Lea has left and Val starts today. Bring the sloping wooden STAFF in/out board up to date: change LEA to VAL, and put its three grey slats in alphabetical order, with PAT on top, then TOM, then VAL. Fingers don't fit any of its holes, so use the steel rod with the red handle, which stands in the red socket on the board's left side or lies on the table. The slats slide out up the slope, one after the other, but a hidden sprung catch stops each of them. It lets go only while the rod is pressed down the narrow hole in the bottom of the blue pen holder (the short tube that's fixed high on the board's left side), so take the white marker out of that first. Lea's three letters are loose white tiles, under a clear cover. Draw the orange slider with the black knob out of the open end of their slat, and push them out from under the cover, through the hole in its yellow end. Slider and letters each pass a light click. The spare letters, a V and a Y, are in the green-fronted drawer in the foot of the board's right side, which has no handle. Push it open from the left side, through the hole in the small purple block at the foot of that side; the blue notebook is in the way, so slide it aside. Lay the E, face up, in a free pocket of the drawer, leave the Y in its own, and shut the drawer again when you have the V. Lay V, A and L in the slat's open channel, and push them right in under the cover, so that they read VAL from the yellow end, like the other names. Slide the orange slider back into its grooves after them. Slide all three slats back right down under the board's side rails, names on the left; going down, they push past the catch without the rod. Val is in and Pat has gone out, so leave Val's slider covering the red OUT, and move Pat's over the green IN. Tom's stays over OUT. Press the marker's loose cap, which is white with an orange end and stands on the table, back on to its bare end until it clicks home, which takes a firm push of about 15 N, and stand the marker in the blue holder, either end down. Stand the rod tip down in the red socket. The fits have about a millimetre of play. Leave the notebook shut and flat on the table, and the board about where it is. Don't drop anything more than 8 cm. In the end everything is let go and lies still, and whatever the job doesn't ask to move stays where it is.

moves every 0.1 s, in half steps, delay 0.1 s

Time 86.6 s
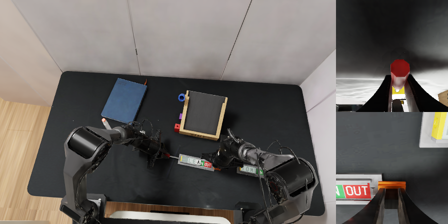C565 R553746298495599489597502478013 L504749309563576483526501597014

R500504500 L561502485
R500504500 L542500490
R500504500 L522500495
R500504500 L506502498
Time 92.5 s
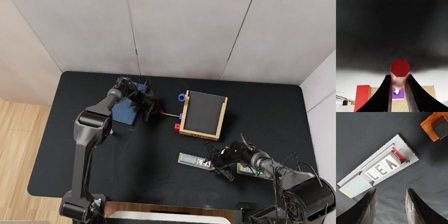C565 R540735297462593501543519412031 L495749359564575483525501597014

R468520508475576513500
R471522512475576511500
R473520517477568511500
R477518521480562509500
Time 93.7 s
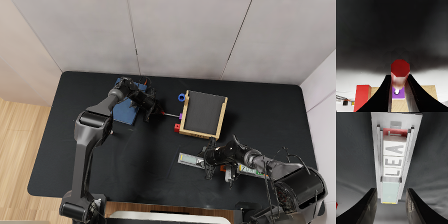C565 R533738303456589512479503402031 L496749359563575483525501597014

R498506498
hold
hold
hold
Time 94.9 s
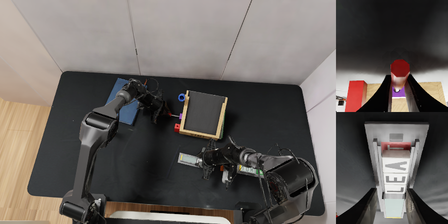C565 R533744304457589514474503403031 L506749357563576483525501597014

R506504494 L553502487
R504502496 L534502492
L516502495
L510502497
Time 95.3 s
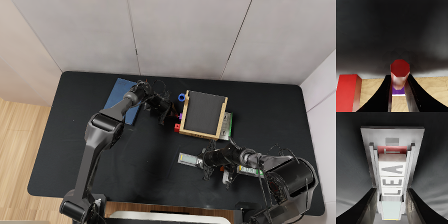C565 R533745303457589513475502403031 L512749356563576483525501597014

L510502497
L510500497
L508500498
L506500498
L504500498
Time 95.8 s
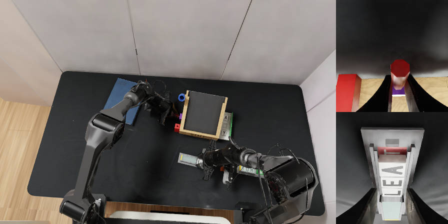C565 R533745303457589513474502403031 L512749356563575483525501597014

L504500498
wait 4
R500500500500500500484 L460498508
R500500500500500500484 L421498514
R498486500500500500492 L389496522
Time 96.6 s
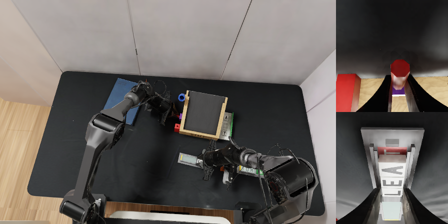C565 R533745303457589513474502403021 L511749356564575483525500597014

R496472500500500500495 L367494527
R496462500500498500495 L373494525
R494456500502498502495 L385494522
R524468493492498504505 L405478515502504506490
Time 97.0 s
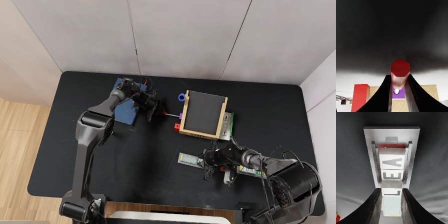C565 R534741303458590514473502404021 L495749360565574483525500597013

R555482483480498507500 L418462510504504508490
R577494478474496509500 L447454489521518519490
R581496474472494509500 L471454473538530530490
R551502479482494507500 L488460461550542537490
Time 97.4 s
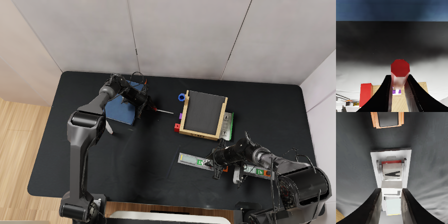C565 R545740301455589504471490405021 L486742361558580488530493595013

R521510487490494505500 L496464456556546539490
R502518494496496502500 L496468454558548539490
R494524496 L492470452560548537490
R494516498 L492474452560550533490
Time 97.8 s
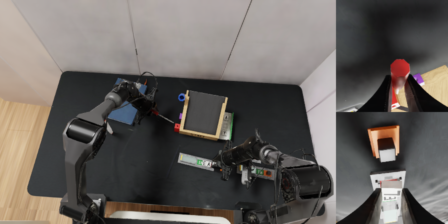C565 R548742299454589499474485405021 L489736353540592502557473578014

R496510500 L492474452560552531490
R496504502 L494474454562554529490
R496504500 L494474456561554525490
L494474456561556523490
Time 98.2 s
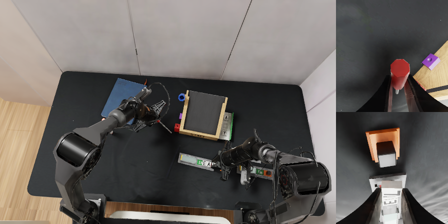C565 R548743299453589499474485405021 L491731344531592522580462547014

L496472458561558519490
L498472458561560517490
L500472460561562515490
L504472458559564511490
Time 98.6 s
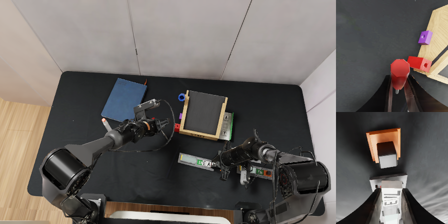C565 R548743299453588499473485405021 L493727336534585540592460506014

L506470456557564509490
L508470456554566505490
L508470454554568505490
L509472447552570503490
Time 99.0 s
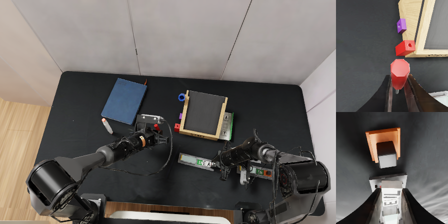C565 R548743299453588499474485405021 L496722328548573549587468462014

L509472443550570501490
L505476446544564502490
L501480450538558500490
L498486460530544500490
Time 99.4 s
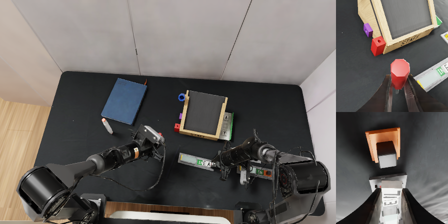C565 R548743299453588499474485405021 L499718318566561544566480428014

L494490470522534501490
L493494482514520501490
L492498492508510502490
L492500496504504502490
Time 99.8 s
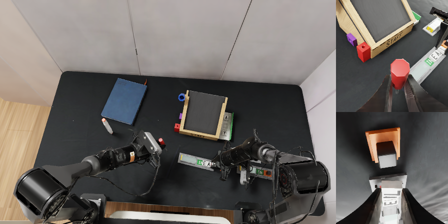C565 R548743299453588499474485405021 L500716314572557539555486418014

L490502499
L490502499
L490502499
L492502498
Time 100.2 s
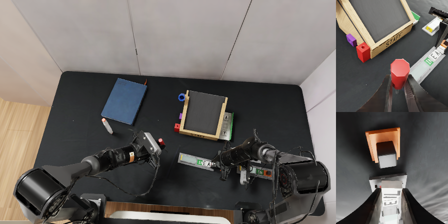C565 R548743299453588499474485405021 L499716314572557539555487417014

L496500498
L498500500
hold
hold
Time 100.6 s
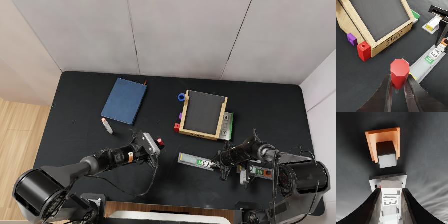C565 R548743299453588499474485405021 L498716314572557539555488417014

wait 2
R490500503
R480500507
R472500509
R471498516
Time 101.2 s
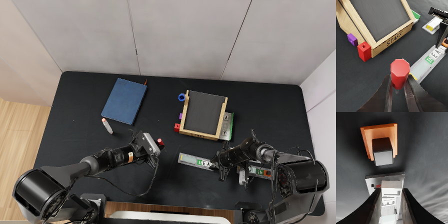C565 R545744298454589497475484404021 L498716314572557539555488417014

R481500517502500500500
R491500514
R499500516
R501498520
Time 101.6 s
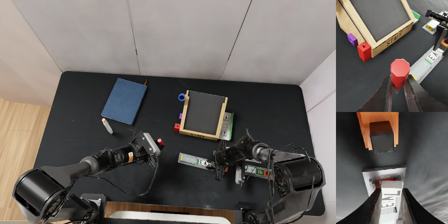C565 R543744299454589497476484404021 L498716314572557539555488417014

R501502518516502497500
R499504512530502494500
R501504510526500495500
R502504508516500495500
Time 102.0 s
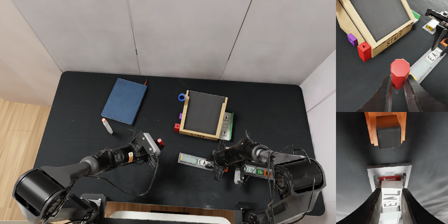C565 R543745301455589506475494403021 L498716314572557539555488417014

R504502508508500498500
R504500504
R504500502
R504500504
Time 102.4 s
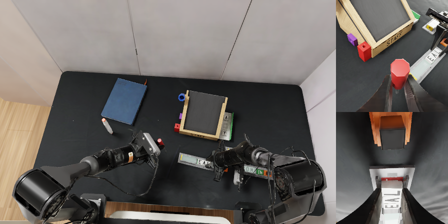C565 R543745301455589508475496403021 L498716314572557539555488417014

R504500504
R504500504
R504500502502502498514
R504500502502502498511
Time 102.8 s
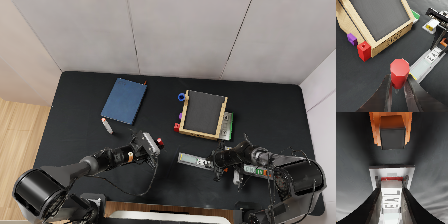C565 R543745301455589508475496403029 L498716314572557539555488417014

R502498504502502498505
R502498504
R502500504
hold
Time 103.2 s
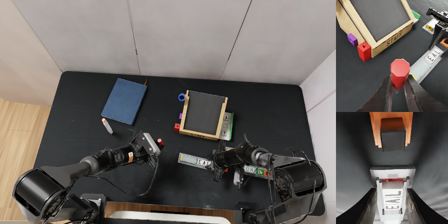C565 R544745302457590510474498404032 L498716314572557539555488417014

R488490501
R480484501498498502500
R460480506502498502500
R445478513508498502500
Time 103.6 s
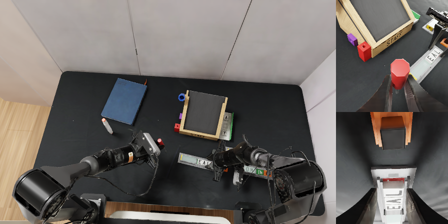C565 R541744301457590509474497404032 L498716314572557539555488417014

R447480513510500501500
R459484514510500499500
R475488513508502500500
R487490513
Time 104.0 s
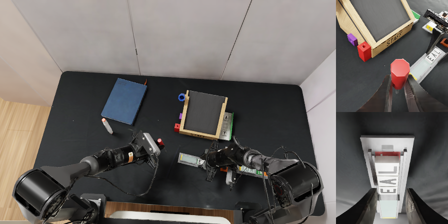C565 R535743302458590512474501403032 L498716314572557539555488417014

R493492512
R495492510
R494492508
R494492508
R494494508
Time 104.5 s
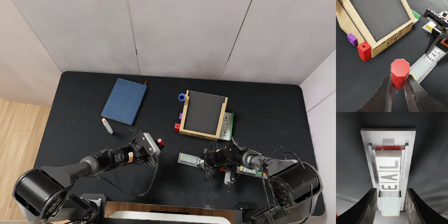C565 R534742302458590513474502404032 L498716314572557539555488417014

R496496506
hold
hold
hold
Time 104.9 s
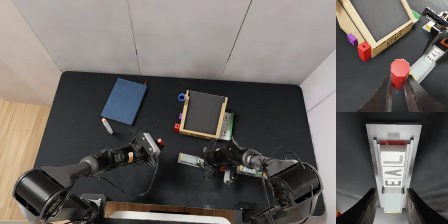C565 R534742303457589514474503403032 L498716314572557539555488417014

hold
R500504496
R500510494498498500500
R500518494
R502526494
R504524494
R506518492
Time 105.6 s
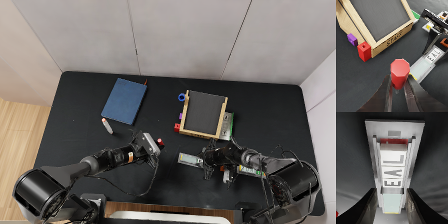C565 R533743303456589514476503403032 L498716314572557539555488417014

R506514492
R505514490
R507514490
R507512490
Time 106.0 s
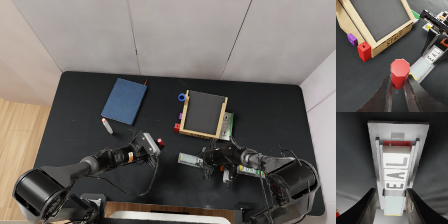C565 R533744303457589514475504403032 L498716314572557539555488417014

R506510492
R502506496
hold
hold
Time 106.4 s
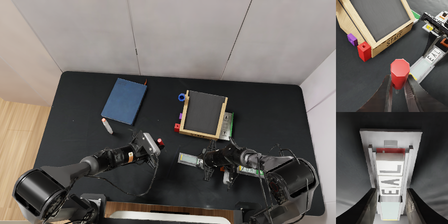C565 R533745302457589513475502403032 L498716314572557539555488417014

hold
hold
R500500500500500500484
R500500500500500500484
R500500500500500500492
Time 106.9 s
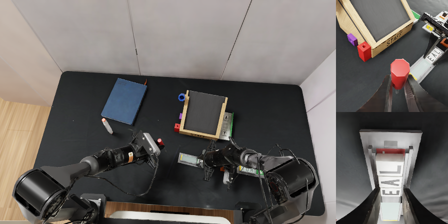C565 R533745302457589513475502403021 L498716314572557539555488417014

R500500500500500500495
R500500500500500500495
R500500500500500500495
R500486500500500500505
R498472498
R498460500
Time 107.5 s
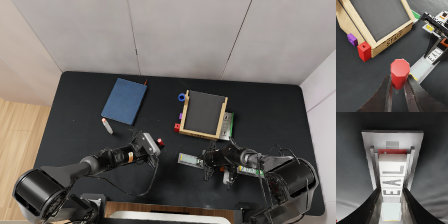C565 R534744302458590513474502404021 L498716314572557539555488417014

R496454500
R534450530500494504500
R573448556498494506500
R600442573500492506500
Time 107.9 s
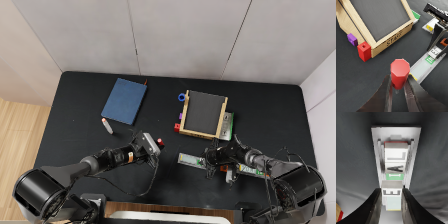C565 R541737308456589512473500404021 L498716314572557539555488417014

R608436573502490504500
R608438575502490500500
R606444579500492498500
R585476594500492496500
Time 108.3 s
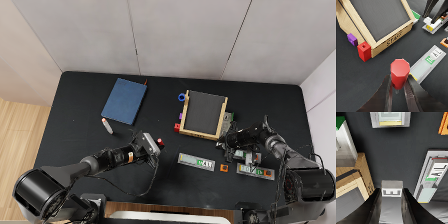C565 R557729321455588513475501403021 L498716314572557539555488417014

R568504607500492496500
R535528602500494496500
R511540592502496498500
R497536566
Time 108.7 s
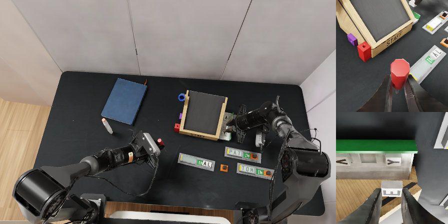C565 R565733338456589512477502403021 L498716314572557539555488417014

R494528548
R496512530
R497500518
R499494512
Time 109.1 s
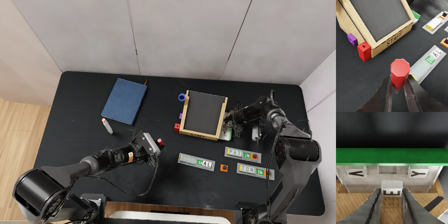C565 R564738343456589511477501403021 L498716314572557539555488417014

R499492510
R499492510
R499494510
R500494508
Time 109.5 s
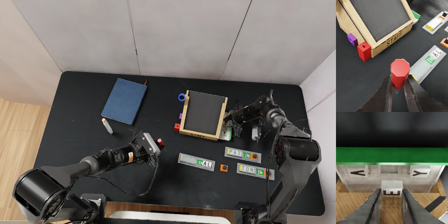C565 R564737344456589512478502403021 L498716314572557539555488417014

R500496504
hold
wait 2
R514504533509502482500
R527508565516502465500
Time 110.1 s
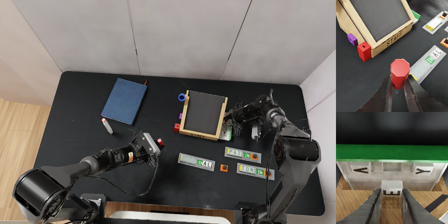C565 R564737346460591514478505403021 L498716314572557539555488417014

R525524559514502469500
R520536537511502479500
R511532511503500490500
R504520502
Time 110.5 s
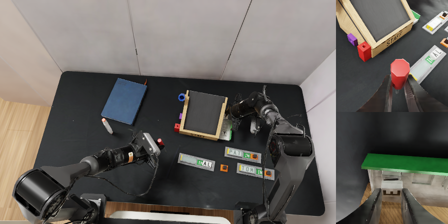C565 R567741353471594520478514403021 L498716314572557539555488417014

R502510496
R502506496
R502508496
R502508496
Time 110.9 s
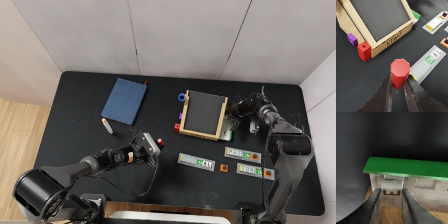C565 R567741353471594520478514403021 L498716314572557539555488417014

R502506496
R502506496
R504510498498500502500
R506516500
R506516498
R504516496
R502516494500502502500
R500514492
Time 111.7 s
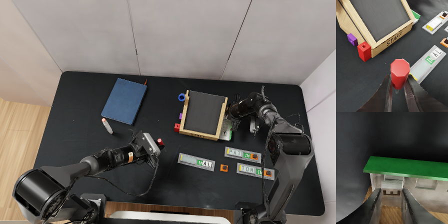C565 R567741353471593520479515403021 L498716314572557539555488417014

R499514490
R499514488
R495516490
R493516490
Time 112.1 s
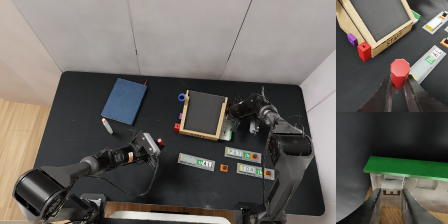C565 R567741353471593522478515404021 L498716314572557539555488417014

R493516490
R493516490
R495516490
R497516490
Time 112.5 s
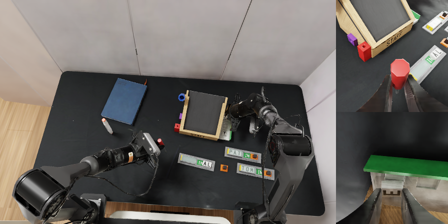C565 R567741354471593522478516404021 L498716314572557539555488417014

R497516490
R497516488
R497516488
R497514490
R497514490
R506508494
R514500495
R512500495
R508502496
R508500498
R506500498
R506502498
R506500498
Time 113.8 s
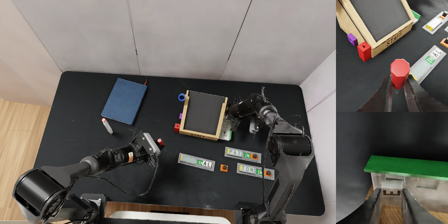C565 R567741354471593522478516404021 L498716314572557539555488417014

R506500498
R506500498
hold
hold
